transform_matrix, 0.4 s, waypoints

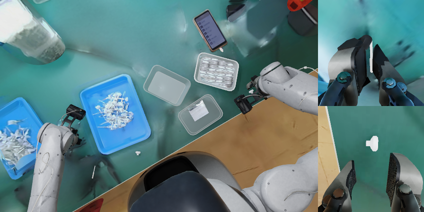R 243 -474 50, 0 0 -100, 99 10 0, 36. L 423 257 11, 1 -1 -100, -79 -61 0, 1. Camera 260 -40 1360, 8 -5 -100, -48 -88 0
right matrix: -0.100 0.995 -0.002 0.243 0.995 0.100 0.000 -0.474 0.000 -0.001 -1.000 0.050; gripper: 0.036
left matrix: 0.614 -0.789 0.009 0.423 -0.789 -0.614 -0.009 0.257 0.013 -0.002 -1.000 0.011; gripper: 0.001

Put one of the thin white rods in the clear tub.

right matrix: -0.100 0.995 -0.001 0.243 0.995 0.100 0.000 -0.474 0.000 -0.001 -1.000 0.050
left matrix: 0.613 -0.790 0.001 0.423 -0.790 -0.613 -0.002 0.237 0.002 0.000 -1.000 0.053; gripper: 0.000
